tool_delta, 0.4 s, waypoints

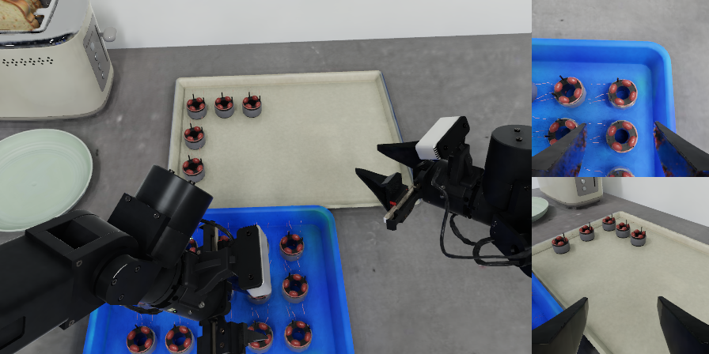R 146 488 378, -71 33 63, 66 1 75, 51. L -11 508 176, 60 80 3, 7 -2 -100, 49. Camera 604, 0 81 59, 100 0 0

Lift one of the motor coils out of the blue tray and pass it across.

R500499500500500500499 L498501530500500500499
